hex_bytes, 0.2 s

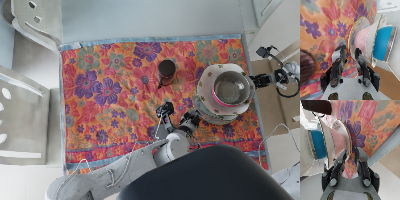R 380 982 306, -80 60 -5, 56 77 32, 24. L 170 977 182, 44 62 65, 57 -75 33, 24. Camera 1035, 0 97 24, 100 0 0

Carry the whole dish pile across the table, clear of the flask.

806802857800800800CDA8057F585A800800800CE7
